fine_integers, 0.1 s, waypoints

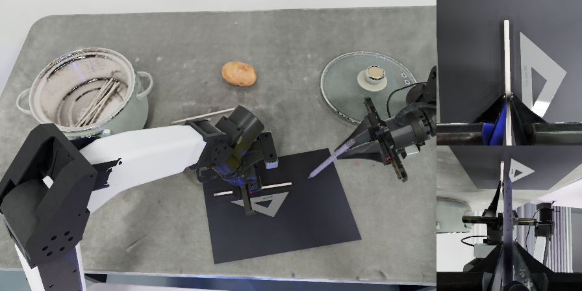R 318 -162 138, -22 88 -42, -97 -23 1, 9. L 290 -6 26, 5 -38 -92, -98 -21 3, 3. Camera -3 6 720, 49 9 -87, 7 -100 -7
31810,-16213,13790,-17285,13730,11108,903,28971,-604,2623,22174,-17774,4132,337

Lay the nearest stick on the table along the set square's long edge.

31851,-16204,13830,-17241,13781,11137,0,29260,-1374,2977,22100,-17685,4734,0
